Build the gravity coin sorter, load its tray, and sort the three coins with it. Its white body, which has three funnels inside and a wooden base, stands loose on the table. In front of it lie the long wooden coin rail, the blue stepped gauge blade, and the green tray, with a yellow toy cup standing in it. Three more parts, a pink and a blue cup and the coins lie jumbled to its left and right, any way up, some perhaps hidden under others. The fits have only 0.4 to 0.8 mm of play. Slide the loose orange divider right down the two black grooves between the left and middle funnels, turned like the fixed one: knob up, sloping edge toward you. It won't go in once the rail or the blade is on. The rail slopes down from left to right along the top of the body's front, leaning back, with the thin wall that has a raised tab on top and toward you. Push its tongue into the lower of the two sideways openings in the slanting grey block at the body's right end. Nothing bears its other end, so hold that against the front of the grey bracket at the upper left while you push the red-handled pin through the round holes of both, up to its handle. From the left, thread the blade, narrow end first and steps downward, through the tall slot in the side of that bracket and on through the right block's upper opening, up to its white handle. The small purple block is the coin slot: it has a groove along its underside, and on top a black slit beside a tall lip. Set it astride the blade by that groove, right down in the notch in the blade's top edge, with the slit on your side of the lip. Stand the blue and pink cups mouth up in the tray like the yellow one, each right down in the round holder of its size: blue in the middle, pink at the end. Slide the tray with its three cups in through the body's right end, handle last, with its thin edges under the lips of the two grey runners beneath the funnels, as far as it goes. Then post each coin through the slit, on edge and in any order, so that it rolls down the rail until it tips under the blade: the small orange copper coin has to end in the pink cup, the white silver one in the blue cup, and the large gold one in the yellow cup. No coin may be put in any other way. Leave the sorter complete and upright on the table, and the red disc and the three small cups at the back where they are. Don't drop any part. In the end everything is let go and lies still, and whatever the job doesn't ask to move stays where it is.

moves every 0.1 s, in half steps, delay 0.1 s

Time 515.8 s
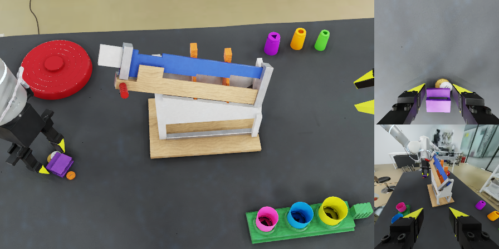C559 R578659359422561514518500598046e686595243 L429712354523597490544498590048e412572264

L498502500500500500489
L498502500500500500489
L498502498500500500489
hold
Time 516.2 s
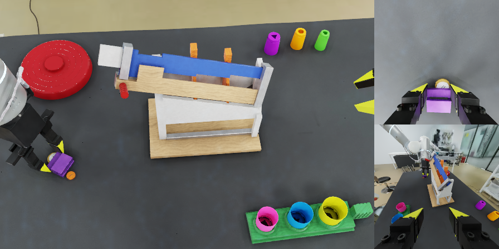C559 R578659359422561514518500598046e686595243 L429712354524597490544498590043e412572263

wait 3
L500478498
L500456500
L507412510506504504490
L515380521511508509490
L526358532519512513490
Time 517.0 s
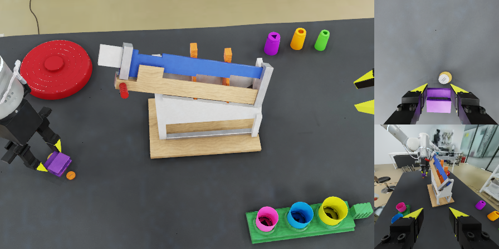C559 R578659359422561514518500598046e686595243 L429707351523597488545500589043e412569260

L532352532521516515490
L536352528521516515490
L536350530521516515490
L536354530523518518490
